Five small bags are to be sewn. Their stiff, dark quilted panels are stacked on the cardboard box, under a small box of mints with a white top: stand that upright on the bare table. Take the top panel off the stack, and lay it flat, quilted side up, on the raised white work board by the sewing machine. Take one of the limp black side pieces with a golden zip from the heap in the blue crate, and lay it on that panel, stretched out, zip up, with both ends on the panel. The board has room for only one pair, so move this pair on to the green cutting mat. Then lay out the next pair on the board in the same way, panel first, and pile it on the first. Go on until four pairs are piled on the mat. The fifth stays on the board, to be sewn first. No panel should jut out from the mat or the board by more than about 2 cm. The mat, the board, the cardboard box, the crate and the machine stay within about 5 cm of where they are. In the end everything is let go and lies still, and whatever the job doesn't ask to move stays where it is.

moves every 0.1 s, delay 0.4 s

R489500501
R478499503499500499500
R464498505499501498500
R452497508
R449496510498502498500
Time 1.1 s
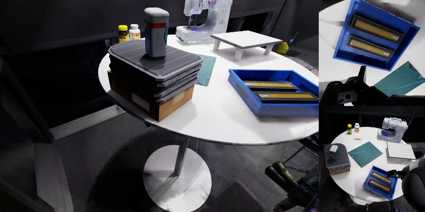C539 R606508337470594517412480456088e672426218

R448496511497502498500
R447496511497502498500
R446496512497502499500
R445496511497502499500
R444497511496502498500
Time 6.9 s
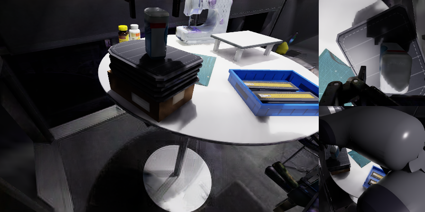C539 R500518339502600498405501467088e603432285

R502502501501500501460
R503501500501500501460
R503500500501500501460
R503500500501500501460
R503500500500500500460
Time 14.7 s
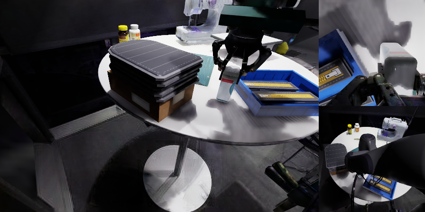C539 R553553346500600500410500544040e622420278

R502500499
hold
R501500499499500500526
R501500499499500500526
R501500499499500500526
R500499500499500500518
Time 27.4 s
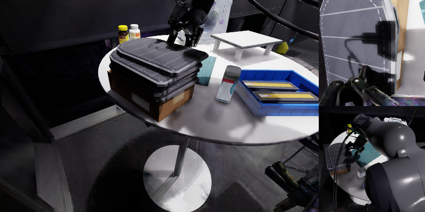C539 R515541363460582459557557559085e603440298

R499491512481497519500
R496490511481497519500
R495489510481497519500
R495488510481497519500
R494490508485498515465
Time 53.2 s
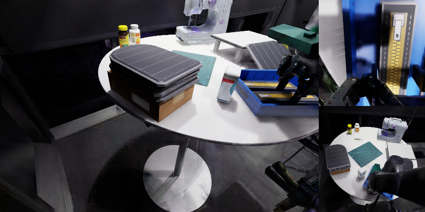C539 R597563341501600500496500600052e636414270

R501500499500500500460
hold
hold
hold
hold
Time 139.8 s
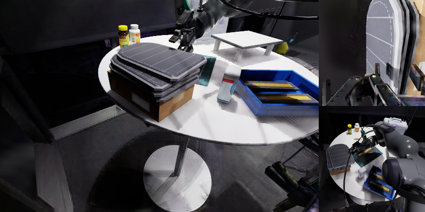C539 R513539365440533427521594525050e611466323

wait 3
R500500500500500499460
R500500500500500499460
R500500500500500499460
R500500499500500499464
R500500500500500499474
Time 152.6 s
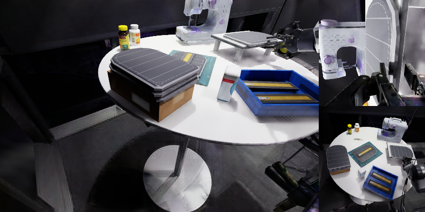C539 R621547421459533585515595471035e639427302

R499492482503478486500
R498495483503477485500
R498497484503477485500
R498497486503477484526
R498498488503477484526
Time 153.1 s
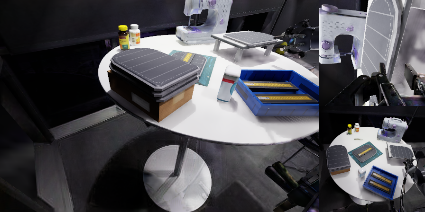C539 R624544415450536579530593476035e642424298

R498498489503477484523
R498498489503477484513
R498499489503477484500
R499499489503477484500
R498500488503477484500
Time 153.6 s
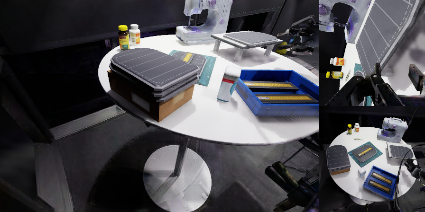C539 R623543410438544565552585492052e644423296

R498500488503477484500
R497500487503477484500
R496500487503477483500
R494500486503477483500
R494500486502477483500
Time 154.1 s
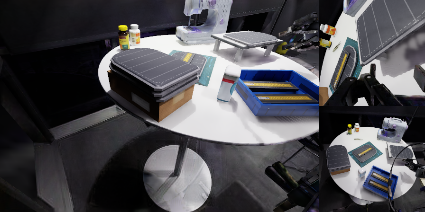C539 R622542406431555548567572514061e644422295

R494501485502477483500
R495501485503477483500
R495501484503478482500
R495501484503478482500
R494501483504478482500
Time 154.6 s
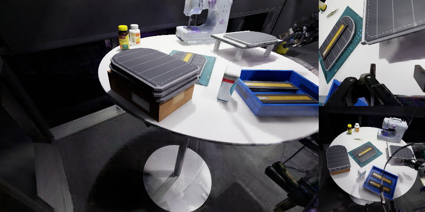C539 R620541401432567531573557538061e643421293

R493501483504478482500
R493501481504478482500
R492501480504478482500
R491501478504479482500
R490501475504479482500
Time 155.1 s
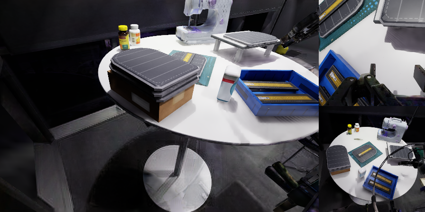C539 R616541395440579515568541561061e642420290

R488500472504479482500
R487500470504479482500
R486499469504480482500
R485498468504481483500
R485498469504483484500
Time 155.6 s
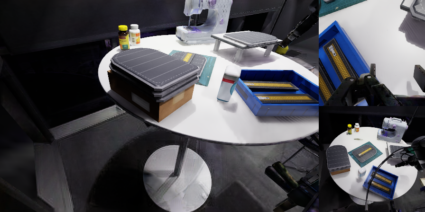C539 R612542388455589503553524581061e640419286

R486498471504485486500
R485498468505485485500
R485498467505485485500
R488498473504488488500
R489497476504490490500
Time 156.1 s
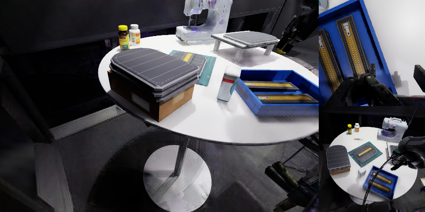C539 R605542379472596497533512594061e638417280

R492497481504492491500
R493497483504493492500
R493498485503494493500
R494498487503496494500
R497498491503498495500
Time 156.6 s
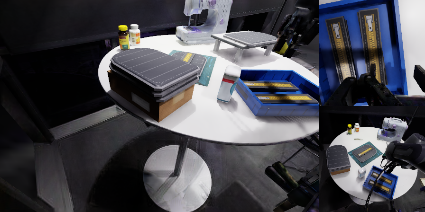C539 R599541368488599496512505599061e638415273

R498498492503498495500
R498498492502498495500
R497498491502498495500
R496499490502498495500
R497498491502499496500
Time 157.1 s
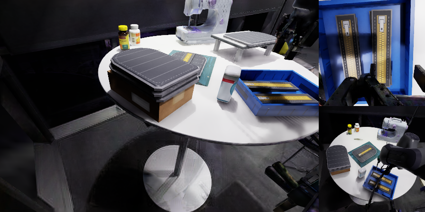C539 R596541363494600497504503600061e639414270

R499498494502500497500
R501498496
R502498498
R502498498
R502498498
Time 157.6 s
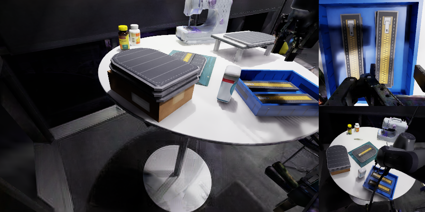C539 R594541361498600498499501600061e639414269

R501499498
hold
hold
hold
hold
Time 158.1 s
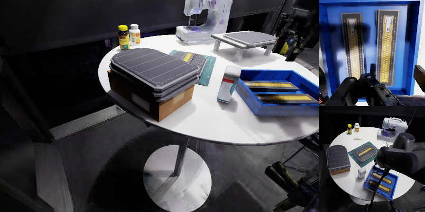C539 R594541360499600499499501600061e639414269

hold
hold
R500512501
R500525500
R500538499499500499500
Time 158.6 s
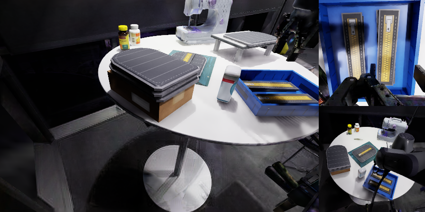C539 R594540360500600500500500600061e639414268

R499546499
R498546501
R497533502
R496528503
R496523503
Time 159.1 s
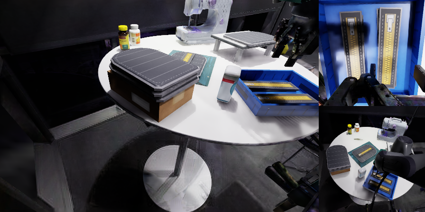C539 R595546359500600501500499600061e638414270

R496521503
R496520502
R496518502
R496514502
R497513501
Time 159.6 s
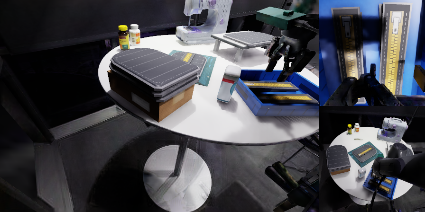C539 R595557359502600501500499600061e633416276

R497513502
R497514502
R497515501
R497513501
R497510501
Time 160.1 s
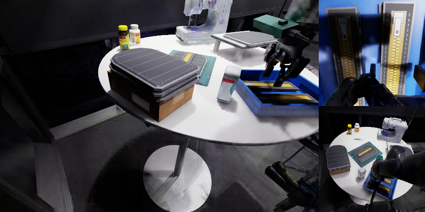C539 R595561359502600501500499600061e631417279

R497507502
R498505502
R497505502
R498504502
R498504503
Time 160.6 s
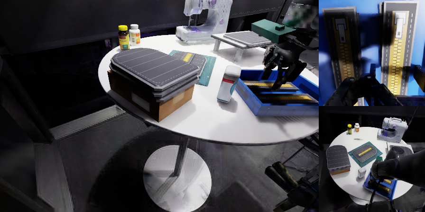C539 R595564359502600501501499600061e630418281

R498502503
R499501503
R499500502
hold
hold
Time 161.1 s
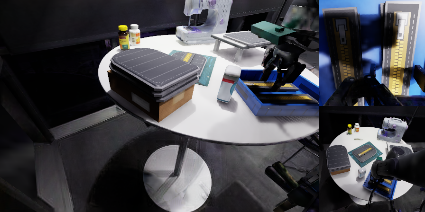C539 R595565358501600500501500600061e630419282

hold
hold
hold
hold
hold
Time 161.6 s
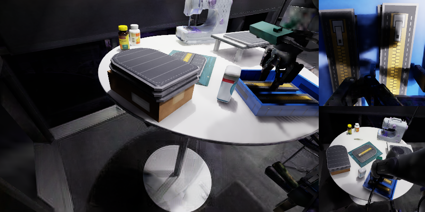C539 R594565359501600500500500600061e629419283

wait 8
R501499499500501499460
R501499499500501499460
R501499499500501499460
R501499499500501499460
R501499499500501499460
R501499499500501499460
R501499499500500499460
hold
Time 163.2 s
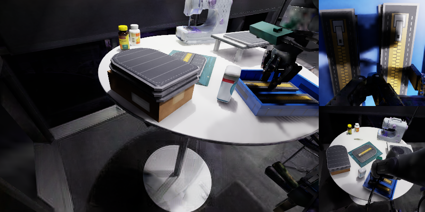C539 R594565359501600500500500600044e629419283

hold
hold
hold
R500489501
R500479501
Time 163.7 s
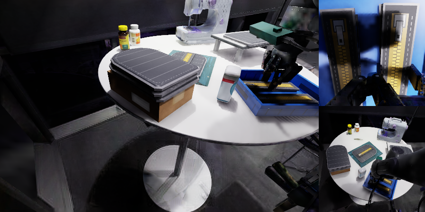C539 R594565359502600499501501600044e629419282

R500464501
R500453502
R500454501
R500460501
R500475500
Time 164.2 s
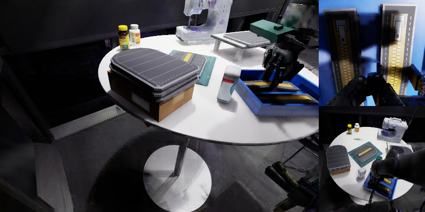C539 R594564359502600499500501600044e630419282

R501489501
R501498501
R501503502
R501503502
R500503502
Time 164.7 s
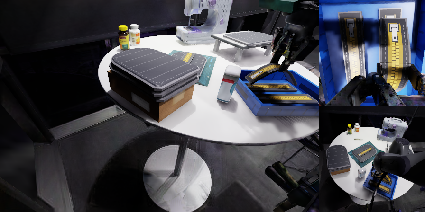C539 R594548359502600500500500600043e636415272

R500503502
R500503502
R499503502
R499503502
R499502502
R499500503
R499499503
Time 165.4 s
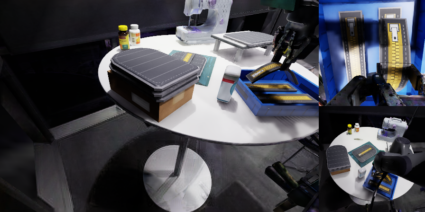C539 R595547359502600499501501600043e637415271

R498499503
R498499503
R499500502
hold
hold
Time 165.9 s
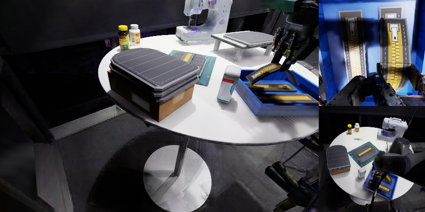C539 R595548359502600499501501600043e636415272

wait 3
R503493508500498500490
R505486516500495500490
R509480527500493500490
R513476534499491500490
R514477536498491500490
